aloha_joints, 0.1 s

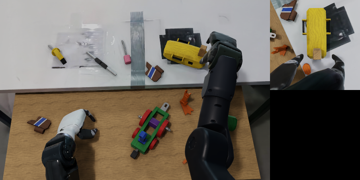R joints -65 -1 -37 47 -107 8 43, 651 -225 79, 7 24 -97, 95 -33 -1, 69, tips 0 89 173, 2 175 185, -13 98 116, -31 103 119, -51 105 116. L joints -14 -8 14 -12 81 11 -55, 425 130 -38, 21 -67 -71, 95 31 -1, 26, tips 36 92 174, 37 137 184, 37 94 119, 53 96 115, 70 102 112. Camera 126 -17 905, 42 2 -91, 4 -100 0
[-0.251, -0.131, 0.252, -0.213, 1.415, 0.193, -0.954, 0.30, 0.036, 0.092, 0.174, 0.037, 0.137, 0.184, 0.037, 0.094, 0.119, 0.053, 0.096, 0.115, 0.070, 0.102, 0.112, -1.127, -0.013, -0.651, 0.823, -1.870, 0.144, 0.744, 0.79, 0.000, 0.089, 0.173, 0.002, 0.175, 0.185, -0.013, 0.098, 0.116, -0.031, 0.103, 0.119, -0.051, 0.105, 0.116]

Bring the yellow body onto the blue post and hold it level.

[-0.251, -0.131, 0.252, -0.213, 1.415, 0.193, -0.954, 0.35, 0.037, 0.092, 0.174, 0.037, 0.136, 0.184, 0.037, 0.094, 0.119, 0.053, 0.096, 0.115, 0.070, 0.102, 0.111, -1.138, -0.011, -0.657, 0.836, -1.872, 0.139, 0.738, 0.85, 0.000, 0.090, 0.173, 0.002, 0.175, 0.185, -0.013, 0.098, 0.116, -0.031, 0.103, 0.119, -0.051, 0.105, 0.116]
